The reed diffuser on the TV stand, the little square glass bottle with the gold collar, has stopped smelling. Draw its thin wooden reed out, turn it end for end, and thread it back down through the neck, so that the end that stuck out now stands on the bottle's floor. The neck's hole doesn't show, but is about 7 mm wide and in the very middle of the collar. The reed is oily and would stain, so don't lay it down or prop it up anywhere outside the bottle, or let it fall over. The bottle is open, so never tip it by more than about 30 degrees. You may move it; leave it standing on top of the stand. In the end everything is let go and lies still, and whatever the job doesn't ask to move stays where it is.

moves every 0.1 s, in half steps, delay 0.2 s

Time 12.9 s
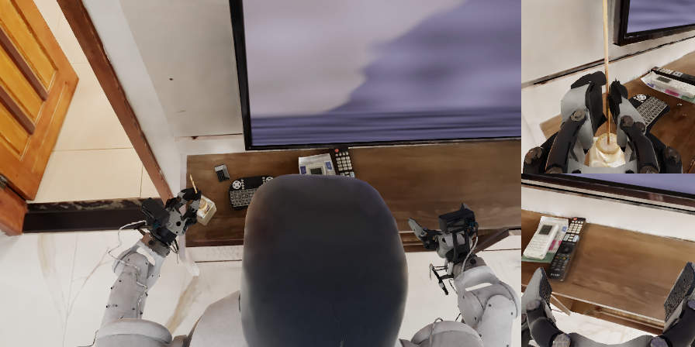C566 R597763342478526594597496523121e579749210 L456773361563477575576499435003e415750244

L500510502
L500510500
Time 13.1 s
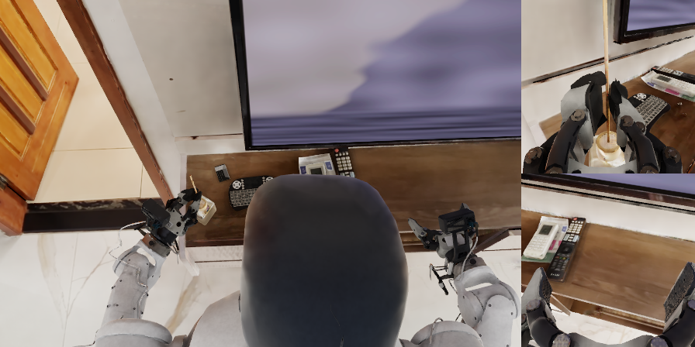C566 R597763342478526594597496523121e579749210 L456774361563477575576499435003e415750244

L500514500
L500512500
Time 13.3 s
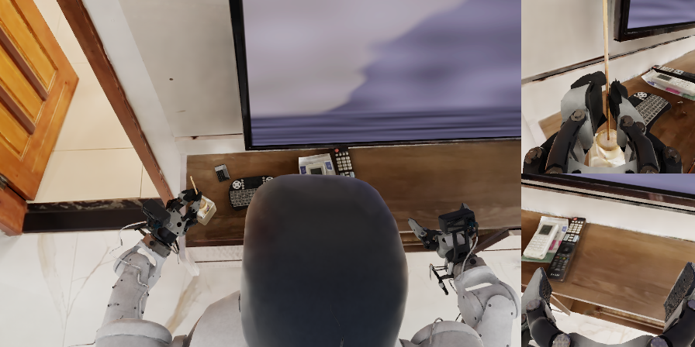C566 R597763342478526594597496523121e579749210 L456775361563477575576499435003e416750245

L500512500
L500512500
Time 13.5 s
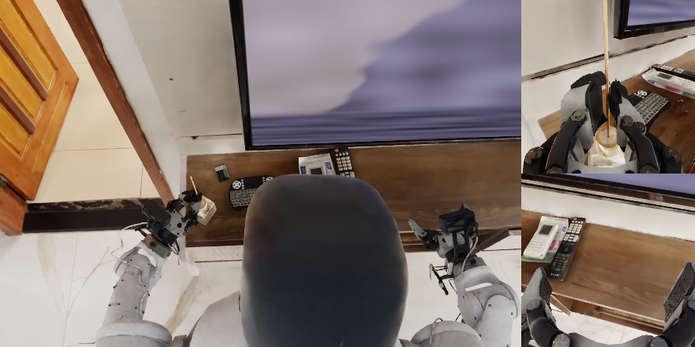C566 R597763342478526594597496523121e579749210 L456776361563477575576499435003e416750245

L500512500
L500512500
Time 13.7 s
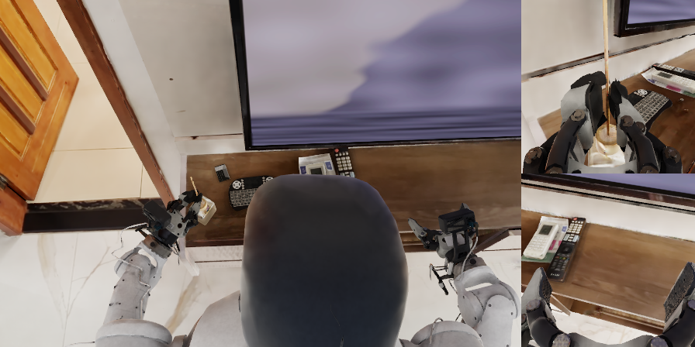C566 R597763342478526594597496523121e579749210 L456777361563477575576499435003e416751246

L500514500
L500512500
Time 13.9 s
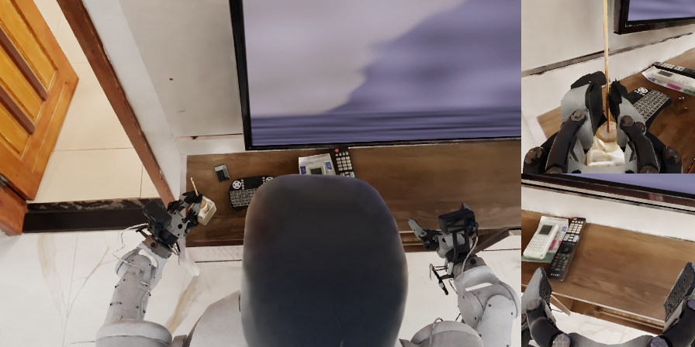C566 R597763342478526594597496523121e579749210 L456778361563477575576499435003e416751246

L500510500
L500512500
